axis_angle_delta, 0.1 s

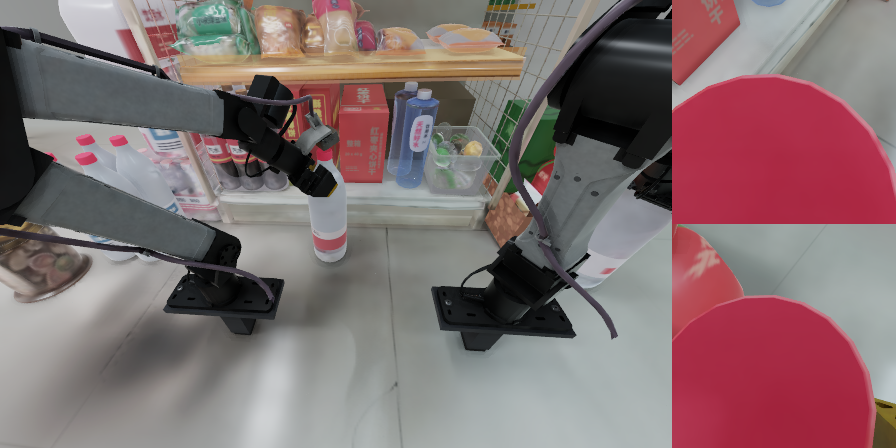R 184 -550 254, 38 -61 -69, -85 -53 0, 76. L 232 82 253, 40 -58 -71, -82 -57 0, 75. Camera -246 1 549, 74 9 -67, 8 -100 -4

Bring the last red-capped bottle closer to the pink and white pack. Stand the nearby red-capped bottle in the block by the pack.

right position: 0.1 -0.2 3.4; rotation: -0.83 -0.56 0.00 1.4; gripper: 3.6
left position: 0.1 -0.2 3.4; rotation: -0.43 -0.84 -0.32 2.0; gripper: 3.4
